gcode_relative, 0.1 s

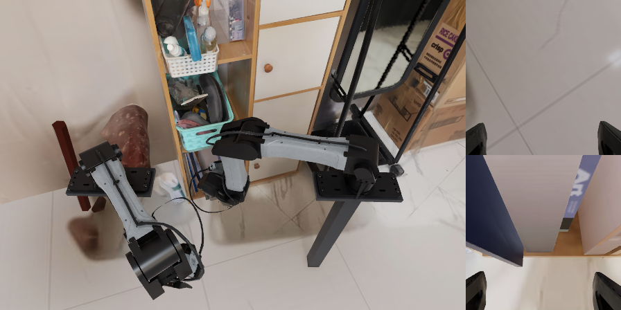R 216 63 165, 71 23 -67, 31 -95 -1, 77. L -134 119 217, -7 -59 -81, -96 25 -9, 79. Camera -440 -9 1206, 61 1 -80, 2 -100 0

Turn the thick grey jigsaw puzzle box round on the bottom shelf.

T1 G91 G1 X1.6 Y0.2 Z-0.2 A0.0 B0.0 C0.0 S77.0
T2 G91 G1 X0.0 Y0.0 Z0.0 A0.0 B0.0 C0.0 S79.6
